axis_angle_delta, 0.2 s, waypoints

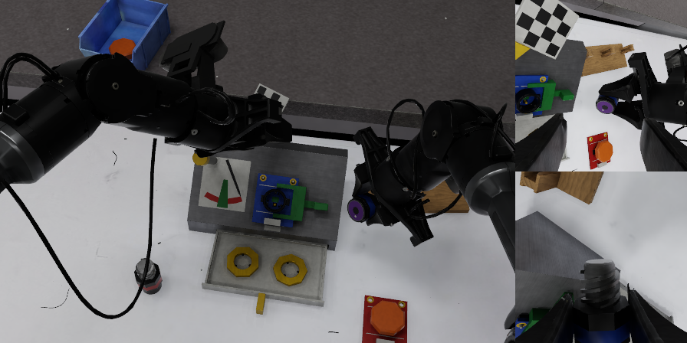R 443 -125 112, 14 26 -96, -78 -57 -27, 34. L 419 18 261, 44 -61 -66, -16 -77 61, 50. Camera 18 -46 758, 57 10 -81, 18 -98 0

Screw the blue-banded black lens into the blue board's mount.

right position: 0.2 3.3 4.4; rotation: 0.85 -0.30 -0.43 10.4; gripper: 0.0
left position: -2.4 -1.4 -2.3; rotation: -0.32 0.90 -0.31 4.5
